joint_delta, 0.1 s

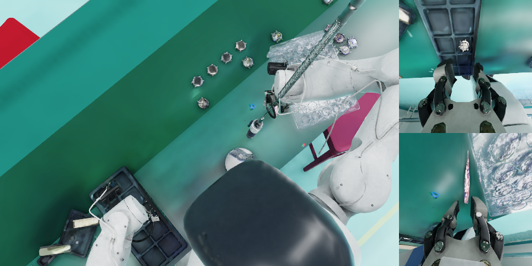R joints 7 -14 -50 -103 59 41 8, 253 -407 37, 1 -1 -100, -68 -74 0, 26. L joints 53 -42 -31 -120 39 57 -88, 270 184 131, 0 0 -100, -3 -100 0, 42. Camera 184 14 1335, 13 -11 -98, -66 -75 0

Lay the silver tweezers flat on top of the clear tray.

R496496499505509495494499 L500500500500500500500499
